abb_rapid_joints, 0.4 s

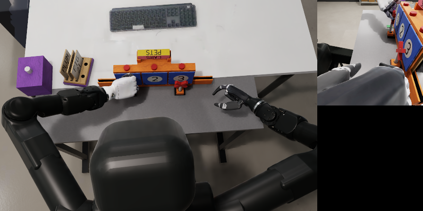R joints -68 -82 106 -12 57 -15 -10, 389 -238 167, -7 89 -45, 100 8 0, 33, tips -22 89 168, -23 141 175, -27 102 120, -46 104 116, -64 103 111. L joints -85 44 -107 -7 59 5 4, 480 97 114, 63 0 -78, -1 -100 -1, 29, tips -6 92 164, -5 141 175, 7 100 122, 26 105 118, 44 108 116. Camera 55 -34 1146, 31 1 -95, -2 -100 -2
T_ROB_R: MoveAbsJ [-68.3,-82.2,105.7,-12.4,56.8,-14.7,-10.0], vmax, fine, tool0;
T_ROB_R: g_MoveTo 33.1;
T_ROB_R: Set_thumb [-21.9,88.7,167.6];
T_ROB_R: Set_index [-23.1,141.0,175.1];
T_ROB_R: Set_middle [-26.9,101.7,120.2];
T_ROB_R: Set_ring [-45.6,103.9,115.9];
T_ROB_R: Set_little [-63.9,102.6,111.2];
T_ROB_L: MoveAbsJ [-85.3,44.2,-107.5,-7.2,58.6,5.3,3.8], vmax, fine, tool0;
T_ROB_L: g_MoveTo 28.7;
T_ROB_L: Set_thumb [-5.5,92.5,164.2];
T_ROB_L: Set_index [-4.9,141.5,175.5];
T_ROB_L: Set_middle [6.6,99.6,121.9];
T_ROB_L: Set_ring [25.7,105.2,117.9];
T_ROB_L: Set_little [44.3,108.3,115.5];

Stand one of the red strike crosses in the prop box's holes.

T_ROB_R: MoveAbsJ [-68.8,-82.3,105.6,-12.9,57.1,-13.9,-10.0], vmax, fine, tool0;
T_ROB_R: g_MoveTo 39.2;
T_ROB_R: Set_thumb [-21.9,89.0,167.5];
T_ROB_R: Set_index [-23.1,140.6,175.1];
T_ROB_R: Set_ring [-45.5,103.9,115.8];
T_ROB_R: Set_little [-63.9,102.6,111.1];
T_ROB_L: MoveAbsJ [-85.0,53.2,-103.9,-18.5,58.9,6.7,-4.0], vmax, fine, tool0;
T_ROB_L: g_MoveTo 0.0;
T_ROB_L: Set_thumb [-5.5,92.3,164.2];
T_ROB_L: Set_index [-5.0,141.6,175.5];
T_ROB_L: Set_middle [6.6,99.6,121.8];
